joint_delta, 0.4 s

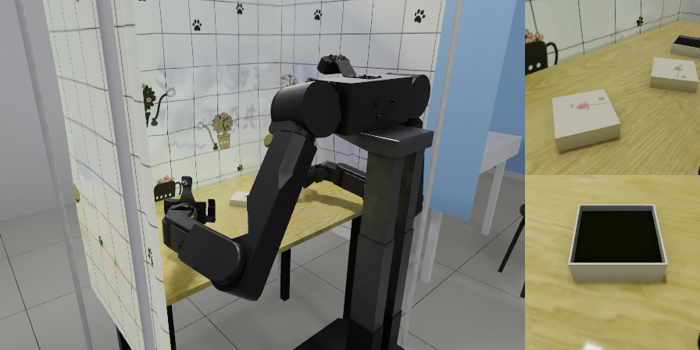R joints 1 12 0 -97 -14 19 34, 451 -195 51, 83 31 -46, 34 -94 0, 99. L joints -13 -39 9 95 36 -45 -5, 360 298 126, 74 -65 -17, -66 -75 0, 99. Camera -562 792 598, 72 -60 -34, -64 -77 0

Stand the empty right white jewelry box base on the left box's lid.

R475493513534510498487501
